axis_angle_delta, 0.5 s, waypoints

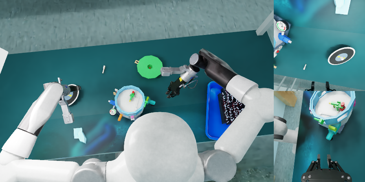R 386 -146 183, -32 54 -77, 94 7 -34, 20. L 447 360 226, 40 -10 -91, -7 99 -13, 32. Camera 8 51 1260, 36 -2 -93, -9 -100 -1

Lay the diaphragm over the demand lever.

right position: 0.0 0.0 0.0; rotation: -0.91 -0.39 -0.14 0.1; gripper: 2.0
left position: 1.6 9.9 -9.4; rotation: -0.32 -0.43 0.85 16.9; gripper: 3.3
